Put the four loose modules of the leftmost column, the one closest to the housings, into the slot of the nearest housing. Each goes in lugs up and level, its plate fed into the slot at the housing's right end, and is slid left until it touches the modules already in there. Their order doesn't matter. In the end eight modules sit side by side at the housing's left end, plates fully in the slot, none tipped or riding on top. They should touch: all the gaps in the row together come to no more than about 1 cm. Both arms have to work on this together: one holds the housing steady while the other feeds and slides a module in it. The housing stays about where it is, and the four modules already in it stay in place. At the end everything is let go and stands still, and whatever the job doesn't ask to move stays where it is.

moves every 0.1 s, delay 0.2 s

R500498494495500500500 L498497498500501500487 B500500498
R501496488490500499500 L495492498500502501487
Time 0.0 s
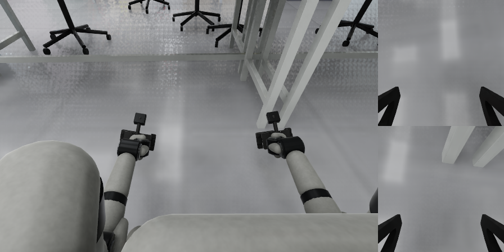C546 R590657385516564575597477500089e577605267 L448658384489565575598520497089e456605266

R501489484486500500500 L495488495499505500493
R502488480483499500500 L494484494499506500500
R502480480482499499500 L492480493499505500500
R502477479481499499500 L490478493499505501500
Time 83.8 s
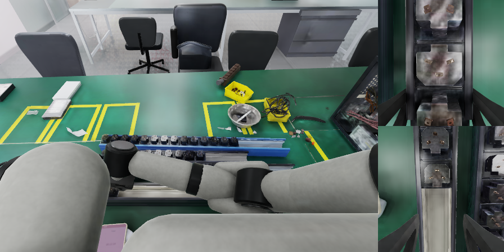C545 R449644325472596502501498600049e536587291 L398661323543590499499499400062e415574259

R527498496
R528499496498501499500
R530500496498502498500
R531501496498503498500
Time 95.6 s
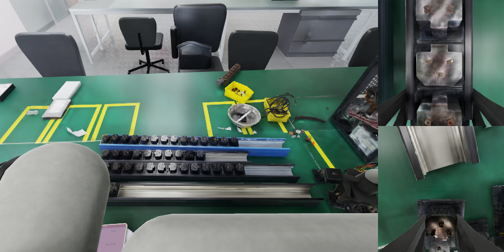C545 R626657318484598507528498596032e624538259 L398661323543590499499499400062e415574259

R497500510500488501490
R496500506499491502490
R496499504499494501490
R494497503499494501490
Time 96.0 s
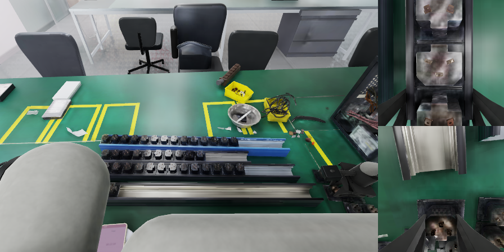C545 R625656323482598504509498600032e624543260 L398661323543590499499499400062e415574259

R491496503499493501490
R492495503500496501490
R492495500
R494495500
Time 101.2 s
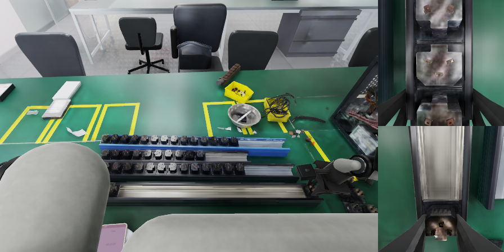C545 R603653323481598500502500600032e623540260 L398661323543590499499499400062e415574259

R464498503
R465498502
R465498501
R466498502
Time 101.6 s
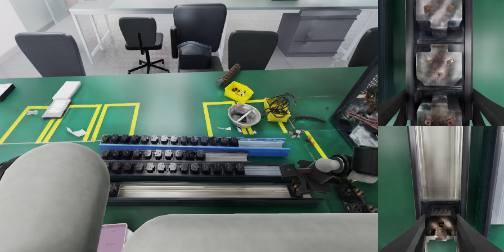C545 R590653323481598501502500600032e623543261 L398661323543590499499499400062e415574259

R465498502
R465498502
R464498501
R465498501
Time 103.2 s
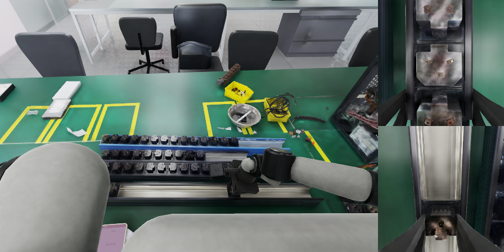C545 R538653323481598500501500600032e609571275 L398661323543590499499499400062e415574259

R466497503
R466497502
R467497502
R467497502
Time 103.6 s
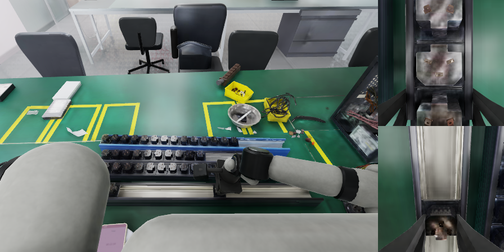C545 R526653323481598500501500600032e601576281 L398661323543590499499499400062e415574259

R467496502
R467496501
R467497501
R466497501
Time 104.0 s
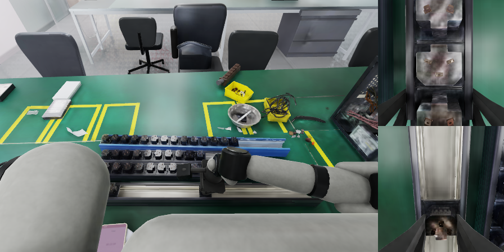C545 R514653323481598501502500600032e592580286 L398661323543590499499499400062e415574259

R467497501
R468497501
R468496501
R467496501
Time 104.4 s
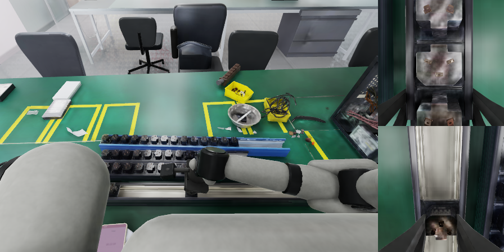C545 R502653324481598501501500600032e582584290 L398661323543590499499499400062e415574259

R467496501
R467496501
R467496501
R466496501
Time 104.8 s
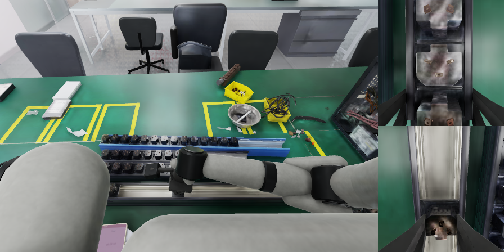C545 R491653324481598500501500600032e571586293 L398661323543590499499499400062e415574259

R466496500
R466496500
R467496500
R468496500
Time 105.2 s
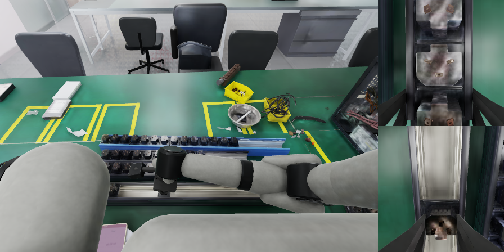C545 R479653324481598500501500600032e560587294 L398661323543590499499499400062e415574259

R469496500
R470496500e472493503
R471496500e473492502
R472496501
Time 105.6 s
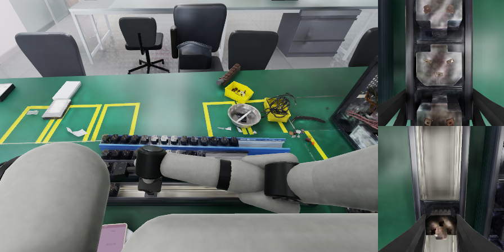C545 R469653324481598500501500600032e550586295 L398661323543590499499499400062e415574259

R473496500
R473496500
R475496500
R483496500
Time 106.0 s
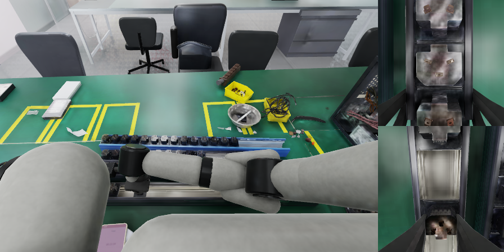C545 R459653324482598500502500600032e540584295 L398661323543590499499499400062e415574259

R485496500
R485498501
R483496500
R489496499
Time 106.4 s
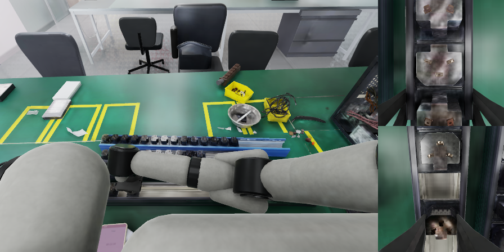C545 R453653324482598500501500600032e534582294 L398661323543590499499499400062e415574259

R491497500
R490497501
R489497500
R489497500
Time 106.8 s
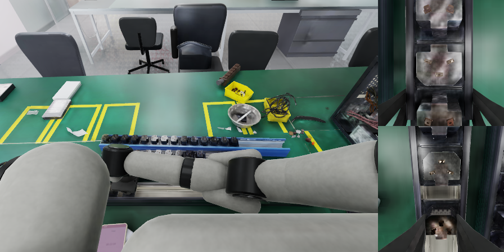C545 R450653324482598500501500600032e530581293 L398661323543590499499499400062e415574259

R490497501
R492497501
R494497501
R495497501
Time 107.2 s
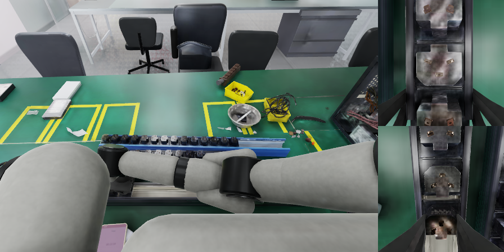C545 R448653324482598500501500600032e527580293 L398661323543590499499499400062e415574259

R496497501
R496497501
R496497501
R496497501
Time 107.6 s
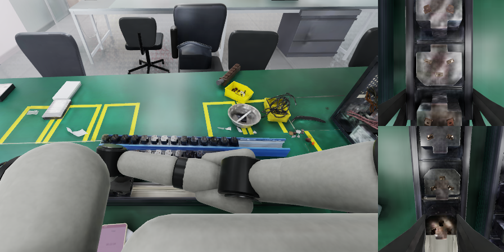C545 R447653324482598500501500600032e527580293 L398661323543590499499499400062e415574259

R497497501
R498497500
R498497500
hold
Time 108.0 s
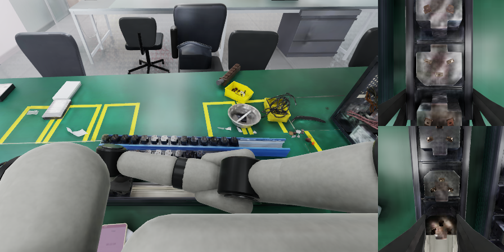C545 R447653324481598500501500600032e526580293 L398661323543590499499499400062e415574259

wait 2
R500499500500500500519
R500499500500500500519
R500499500500500500512
R502501500
R502501500
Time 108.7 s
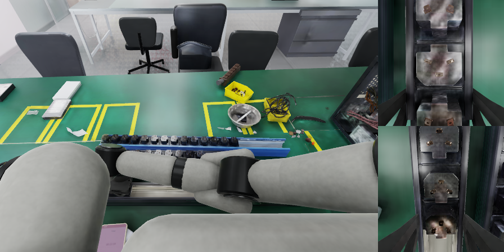C545 R446652324481598501501499600049e526580293 L398661323543590499499499400062e415574259

hold
R505498500
R508496500
R515494499
R521494500
R523494498
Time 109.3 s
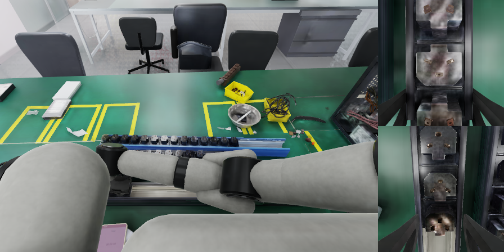C545 R447650325479598502500498600049e528581293 L398661323543590499499499400062e415574259

R523494497
R523494498
R523494498
R525494498
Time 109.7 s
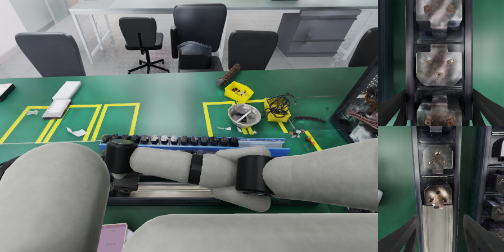C545 R454647325479598503501498600049e536582295 L398661323543590499499499400062e415574259

R526495498
R528495499
R529496499
R531497500
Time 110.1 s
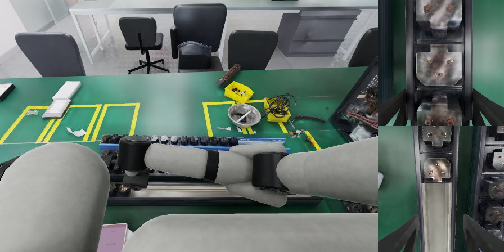C545 R461643325479598503500497600049e545582297 L398661323543590499499499400062e415574259

R533498500
R536499501498501498500e531491505
R537500503498502498500e532490504
R538500506
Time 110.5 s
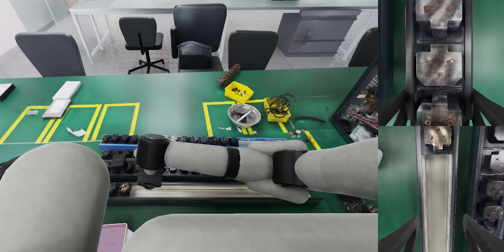C545 R472642324479598501500498600049e555581299 L398661323543590499499499400062e415574259

R537500505
R537501503
R537501504
R537501503
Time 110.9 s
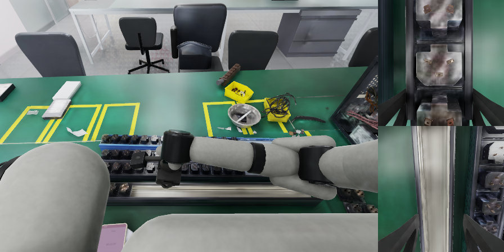C545 R485642326480598501501499600049e567579299 L398661323543590499499499400062e415574259

R537500503499502499500
R537500502
R537501502
R537501502
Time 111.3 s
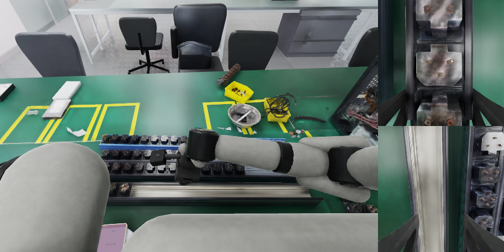C545 R499642328481598503502498600049e580576297 L398661323543590499499499400062e415574259

R537500502
R537499502e527480492
R537500501e526479491
R539499505500502499500
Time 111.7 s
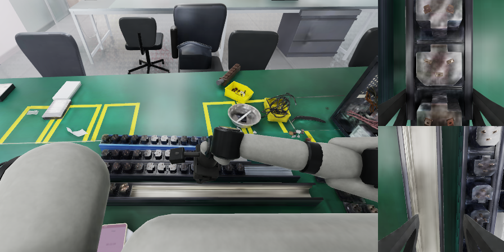C545 R512642330480598502502499600049e591572293 L398661323543590499499499400062e415574259

R538499504
R538500503
R539500501
R540499502498502499500
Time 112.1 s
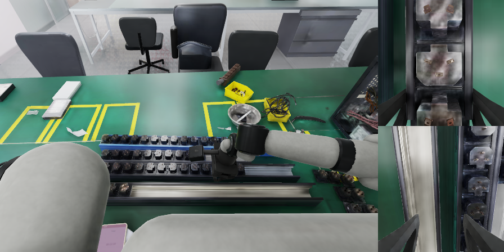C545 R526642332481598502503498600049e601565288 L398661323543590499499499400062e415574259

R540500501
R540500500
R540500499
R527501498
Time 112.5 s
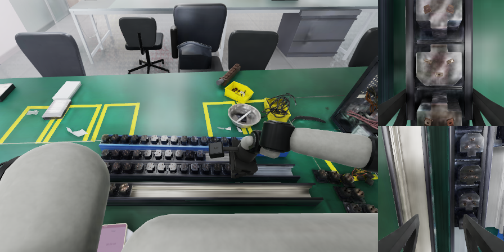C545 R540642335481598504504497600049e609559283 L398661323543590499499499400062e415574259

R526501498498502499500
R530500498
R529500499
R531501499
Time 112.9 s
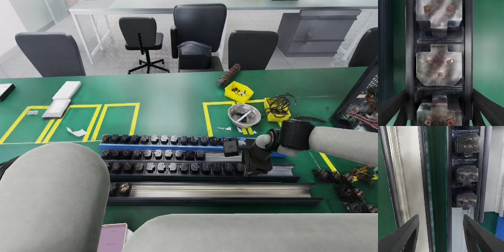C545 R551642336481598504504497600049e613554278 L398661323543590499499499400062e415574259

R532502498
R528501499
R531501499498503499500
R531500499
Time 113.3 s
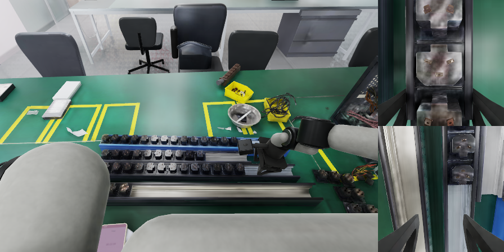C545 R560641337480598504504497600049e616549274 L398661323543590499499499400062e415574259

R525500499
R530502498498502499500
R531501498
R525500498
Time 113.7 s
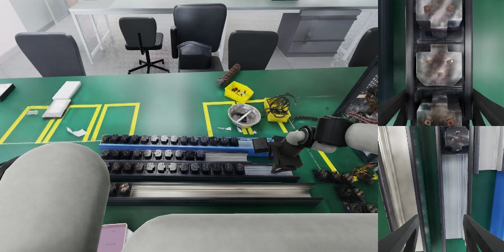C545 R573642339482598504506497600049e619545271 L398661323543590499499499400062e415574259

R531501498497503498500
R530500499498502500500
R523500500
R530500499498502499500
